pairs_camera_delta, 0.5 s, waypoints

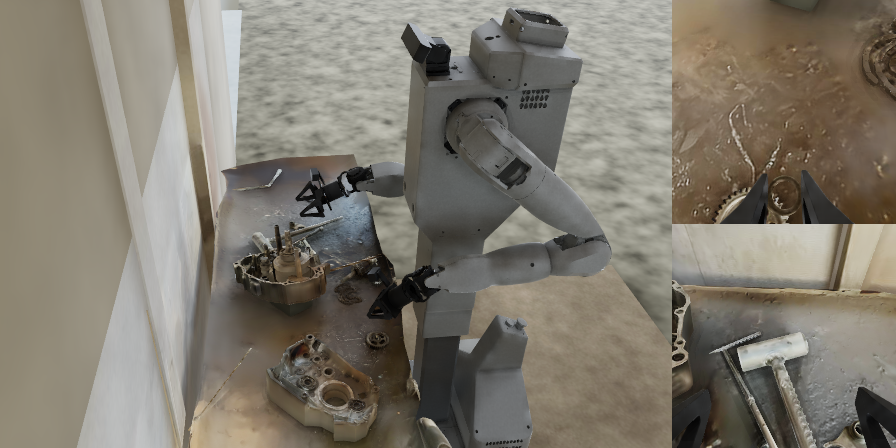R -115 -60 2164, -91 41 7, -19 -55 81, 89. L 102 251 1846, -67 48 56, 42 -38 82, 20. Camera 1319, 0 -83 -56

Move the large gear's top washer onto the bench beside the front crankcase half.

R: position x=+16 y=-17 z=+13 rotation rx=+2.1 ry=-14.5 rz=-11.5 grip=-13 | L: position x=-18 y=-81 z=+23 rotation rx=-4.1 ry=+18.9 rz=+10.0 grip=-3
